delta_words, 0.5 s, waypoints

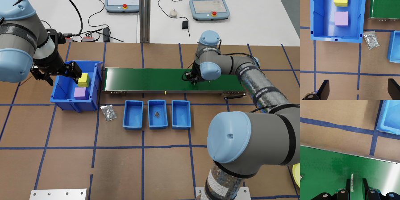R 263 890 576, 0 100 0, -98 0 -20, 21. L -298 609 381, 1 100 1, 100 -1 7, 88. Camera 915, 2 89 46, 100 -2 0

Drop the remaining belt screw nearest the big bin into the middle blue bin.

R right 6 down 3 away 4 cw 1
